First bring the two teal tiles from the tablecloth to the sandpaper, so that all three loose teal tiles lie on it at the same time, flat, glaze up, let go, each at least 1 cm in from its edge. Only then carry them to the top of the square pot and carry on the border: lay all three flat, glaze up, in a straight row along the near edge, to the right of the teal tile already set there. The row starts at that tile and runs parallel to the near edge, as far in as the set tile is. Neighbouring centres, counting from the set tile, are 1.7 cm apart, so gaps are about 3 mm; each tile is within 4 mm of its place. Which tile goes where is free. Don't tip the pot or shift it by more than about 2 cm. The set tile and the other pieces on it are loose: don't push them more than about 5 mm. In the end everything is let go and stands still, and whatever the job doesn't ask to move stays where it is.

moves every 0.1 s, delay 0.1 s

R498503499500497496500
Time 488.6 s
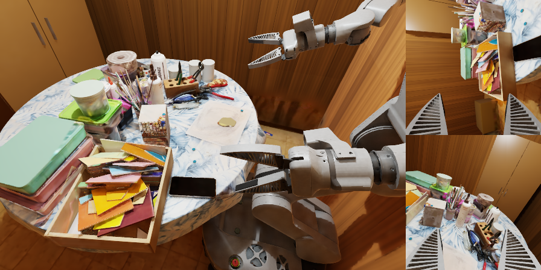C545 R544587443409533524511464593119e695531457 L513596315408533521532595493118e602533231

R495505497500493493500
R492512495500490490500e498515499
R488519493500489488500e487526508
R478519493501489488500
R471524490501487488500
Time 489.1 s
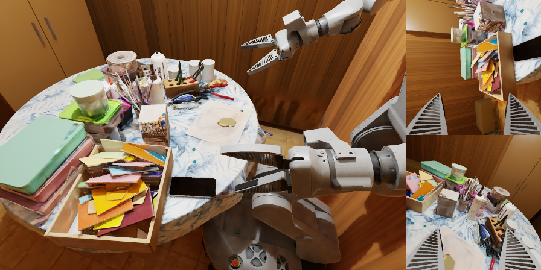C545 R539595440414551508488465593119e687535463 L513596315408533521532595493118e602533231

R467526486502484487500
R465529485502484486500
R464530483501484485500
R464530483501483485500
R465529484501483485500
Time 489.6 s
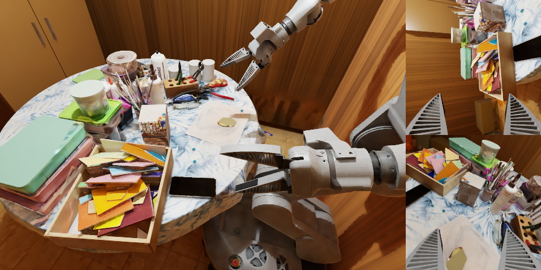C545 R523612433432572486455473585119e657539480 L513596315408533521532595493118e602533231

R465528482501483485500
R466511492501488490500e431540507
R452508492502484488500e408558499
R443512487502479484500e387560492
R439511477501475481500e372550489
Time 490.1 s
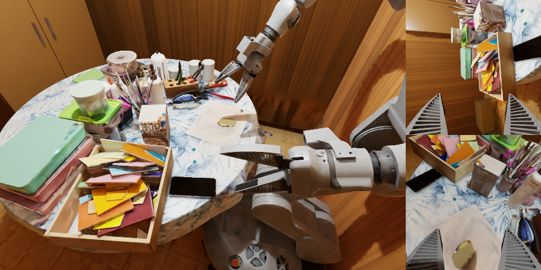C545 R524624433442580481445480581119e643546482 L513596315408533521532595493118e602533231

R437509466500472479500e358535486
R439502463501470478500e356518486
R445495463502469478500e359501486
R452487469504473482500e376490488
R460481479506478486500e398482491
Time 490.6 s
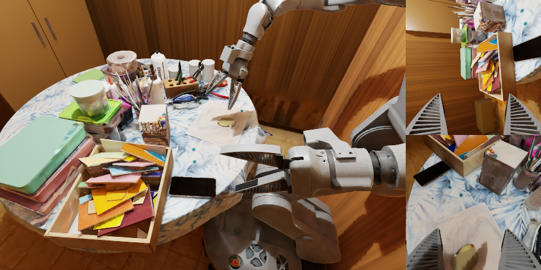C545 R516633429459586469432494573119e625559480 L513596315408533521532595493118e602533231

R466476490507483491500e423478494
R472474499506490497500e449479497
R476475503503497502500e477486499
R491490502
R499499501
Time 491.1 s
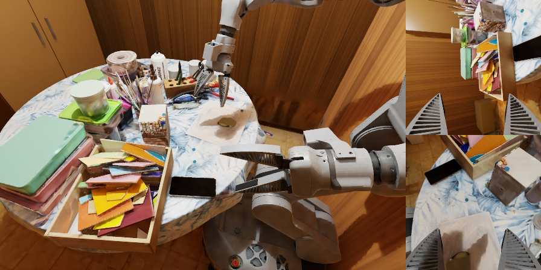C545 R507627425473591467420498560119e602555478 L513596315408533521532595493118e602533231

hold
hold
R498503497501499500500
R496506494500497500500
R492512484500496500482
R488516477500496500482
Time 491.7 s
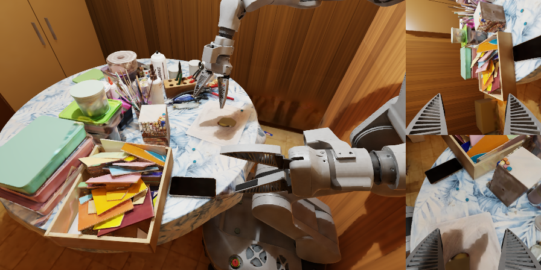C545 R506630424474591468419497558114e600556476 L513596315408533521532595493118e602533231

R484523467499496501474
R480528462499495501483
R481533457499494500475
R479531456499494500482
R480528460500495501474
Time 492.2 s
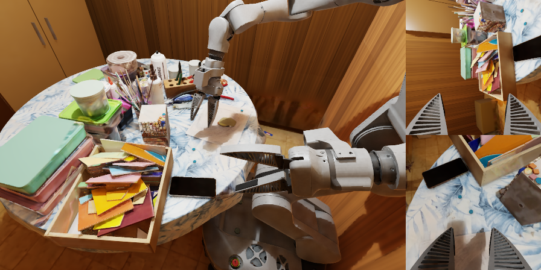C545 R498646405478591465414498550062e589564465 L513596315408533521532595493118e602533231

R482526465500495501483
R488524474499495501475
R491521482499495501483
R496516491500496500493
R499511496500497500500
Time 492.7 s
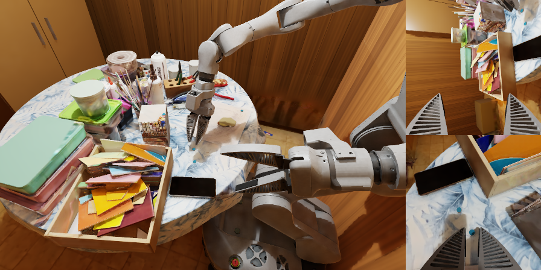C545 R492658395480591464410497543025e583568455 L513596315408533521532595493118e602533231

R499504499
hold
hold
hold
R500504499
R500508499
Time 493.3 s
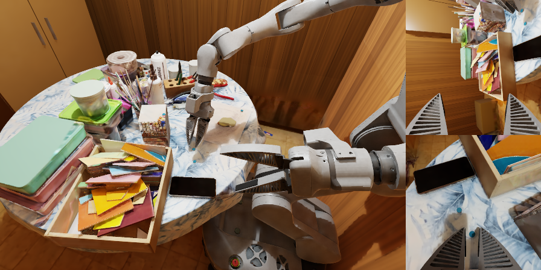C545 R491659395480591463409496542025e582569454 L513596315408533521532595493118e602533231

R501511498
R501511498
R501510499
R501508499
R501507499
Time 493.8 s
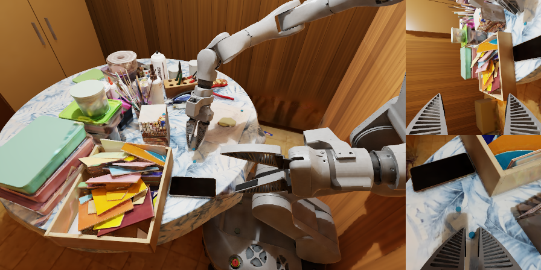C545 R492663394480591463409497542025e582570453 L513596315408533521532595493118e602533231

R500506499
R500505499
R501503499
R501503500
R501503500
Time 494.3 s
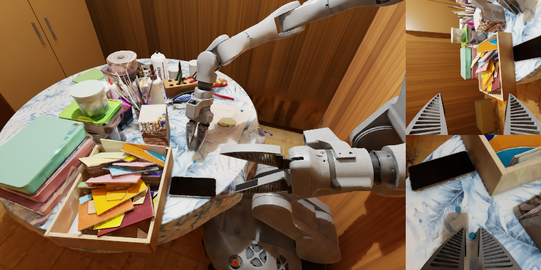C545 R492665394480591463409497542025e582571452 L513596315408533521532595493118e602533231

R501502500
R501502500
hold
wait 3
R500500500500500500482
R500500500500500500482
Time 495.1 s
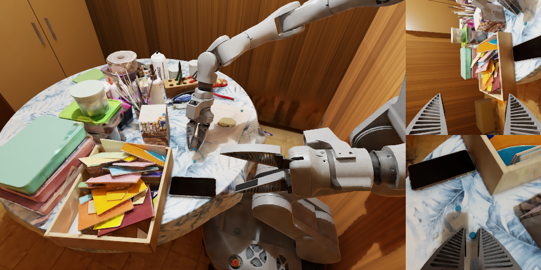C545 R492665394480591463409497542019e583571452 L513596315408533521532595493118e602533231

R500500500500500500494
hold
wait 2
R500494500500500500504
R500488500
R499485501
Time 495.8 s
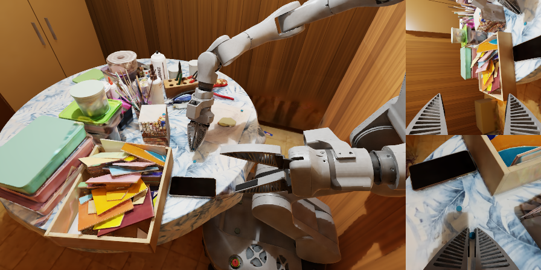C545 R492664394480591464409497542011e583571452 L513596315408533521532595493118e602533231

R497483501
R497487500
R497492500
R498495499
R498495499
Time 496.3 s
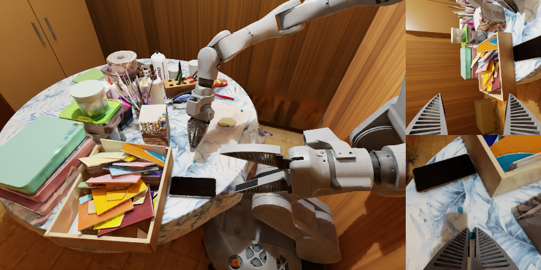C545 R492661394480591464409496542011e582570454 L513596315408533521532595493118e602533231

R498495499
R497495499
R498496500
R499498500
hold
hold
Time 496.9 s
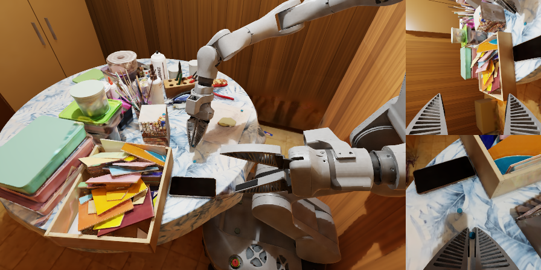C545 R492660394480591463409497542011e582569454 L513596315408533521532595493118e602533231

R502499506
R504498512
R510497526
R515496537499501500500
R519498547
R521499551
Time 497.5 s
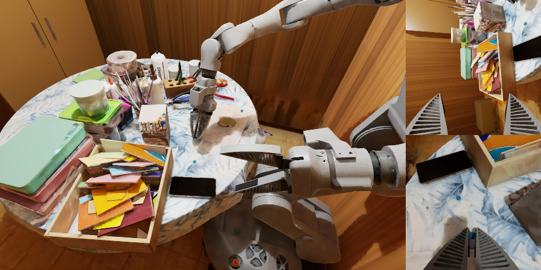C545 R496657406479590463410497543011e588567461 L513596315408533521532595493118e602533231

R519503546501501499500
R517507539
R513514524500501500500
R508519514
R505517506
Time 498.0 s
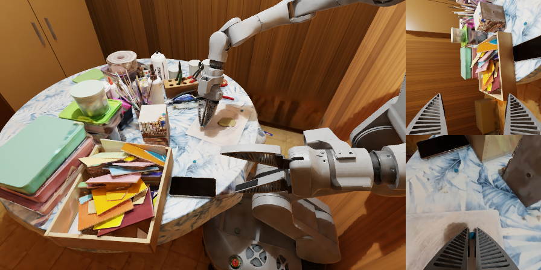C545 R503661424479591464410497544011e598565470 L513596315408533521532595493118e602533231

R503513502500501499500
R503510500e502508495
R503508499e503507496
R505507499
R503505501
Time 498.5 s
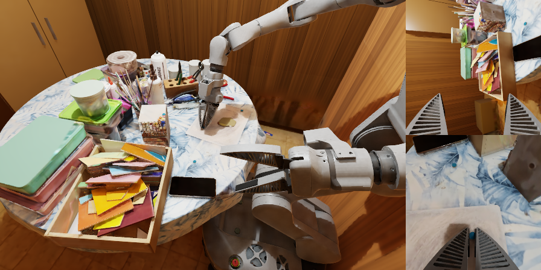C545 R503663424479591463411497545011e599567469 L513596315408533521532595493118e602533231

R502504501
R502503501
R502503501
R502502501
R501502500
hold
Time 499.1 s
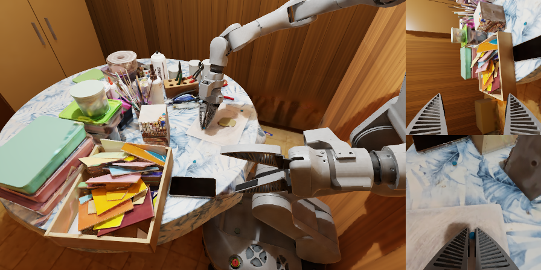C545 R503664425479591464411497545011e599567469 L513596315408533521532595493118e602533231

hold
hold
R501500500500500500515
R501500500500500500515
R500500500500500500510
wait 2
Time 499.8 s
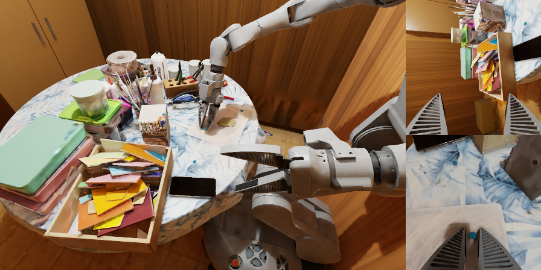C545 R504664425479591464411498545025e599567469 L513596315408533521532595493118e602533231

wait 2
R500494500
R500489500500499500500
R496482487
R492477474500499501500
R487482455
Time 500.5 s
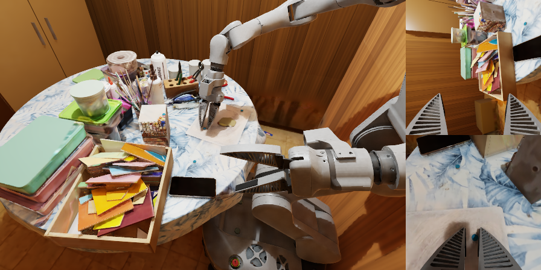C545 R504660420480591464410498544025e596567467 L513596315408533521532595493118e602533231

R483488444499498501500
R484492437
R484495438500498500500
R486498442
R486499446500498501500e478511463
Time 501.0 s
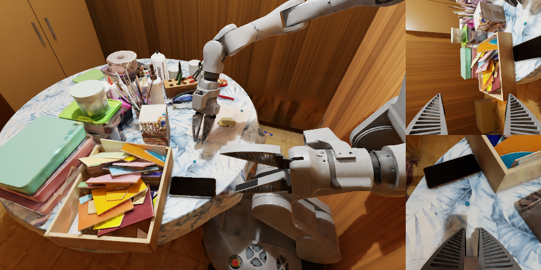C545 R496657391481591463409498541025e585570456 L513596315408533521532595493118e602533231

R489505458e485510468
R494510465499498500500
R497512483
R499510493
R500506500
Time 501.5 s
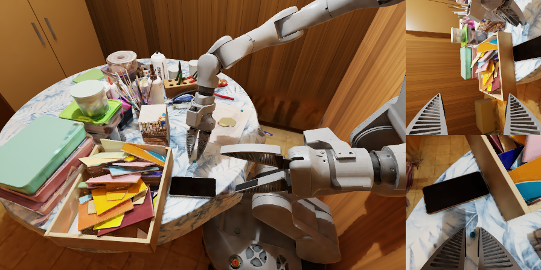C545 R493661378481591462408497539025e579573445 L513596315408533521532595493118e602533231

R500503500
hold
hold
hold
R500504500
R500507500
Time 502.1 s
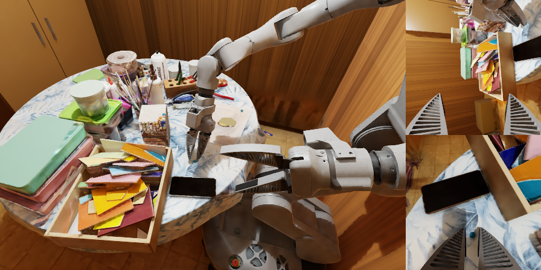C545 R493662378481591462408497539025e580574444 L513596315408533521532595493118e602533231

R500508500
R500507500
R500505499
R500504499
R500503500
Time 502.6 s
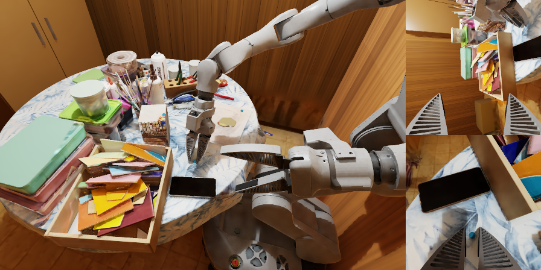C545 R493664378481591462408497539025e580574443 L513596315408533521532595493118e602533231

R501503500
R501502500
hold
hold
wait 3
R500501500500500500483
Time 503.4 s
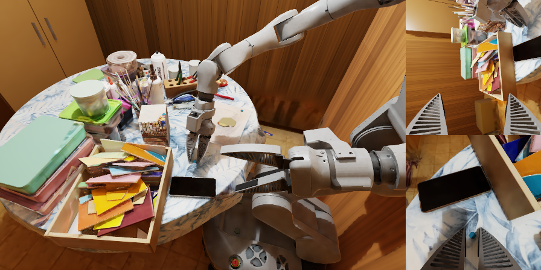C545 R493665378481591462408497539025e580575443 L513596315408533521532595493118e602533231

R500500500500500500483
R500500500500500500493
hold
hold
hold
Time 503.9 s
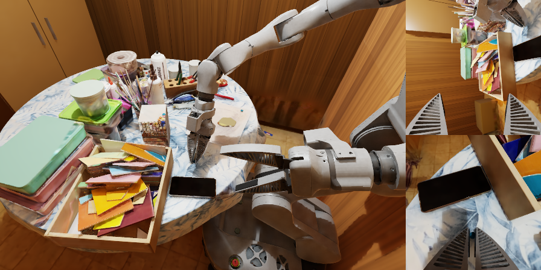C545 R493665378481591462408497539011e580575443 L513596315408533521532595493118e602533231

R500494500500500500505
R500488500
R499485501
R497483501
R497488500
R497493500
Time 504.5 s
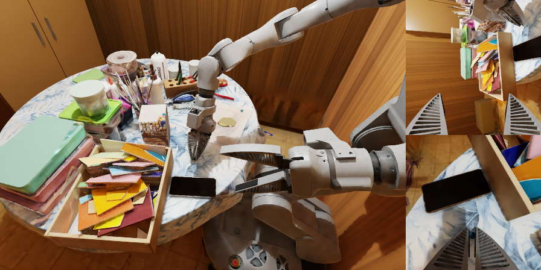C545 R493661378481591463408497539011e580574444 L513596315408533521532595493118e602533231

R498495499
R498495499
R498495499
R499495499
R499497499
hold
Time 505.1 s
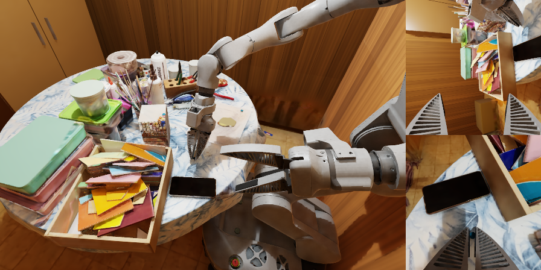C545 R493660378481591462408497539011e580573445 L513596315408533521532595493118e602533231

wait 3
R502500505
R504499509
R510499520
R515499529500501499500
R521500541
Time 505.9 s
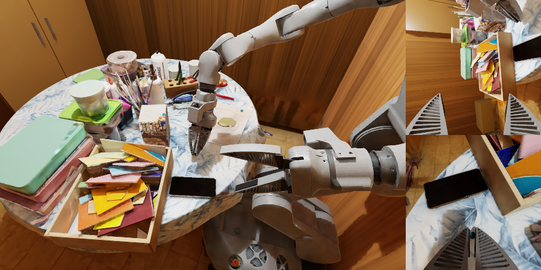C545 R495659383481591462408497539011e582572450 L513596315408533521532595493118e602533231

R525499549500502500500
R526500552
R527501552501502499500
R525502547
R523504542
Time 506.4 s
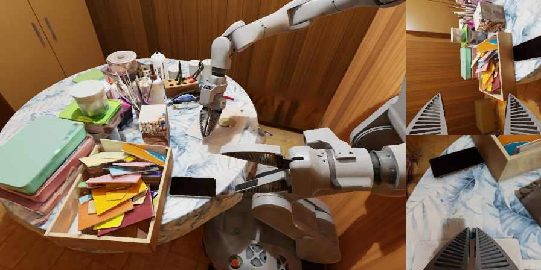C545 R505656407480591463409497542011e596569465 L513596315408533521532595493118e602533231

R519508535500501500500
R516511529
R512516517500502500500e516505502
R507519509e509509497
R507519503
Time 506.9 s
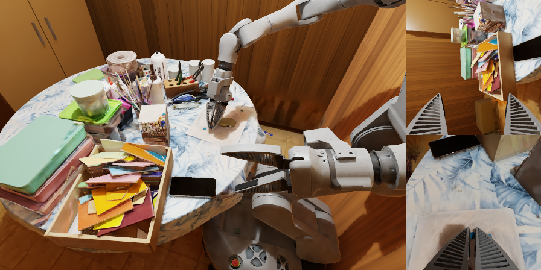C545 R512660420478590463411497545011e606567472 L513596315408533521532595493118e602533231

R503513501
R502509500
R503508500
R503506500
R504505500
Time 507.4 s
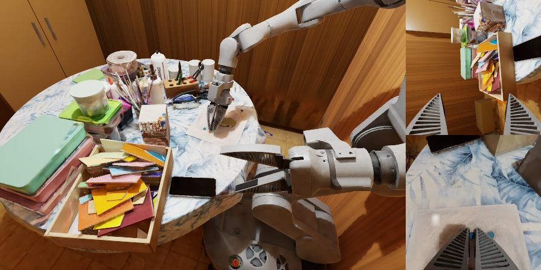C545 R512663421478590463411497545011e607569471 L513596315408533521532595493118e602533231

R503505500
R503505500
R502503500
R501502500
hold
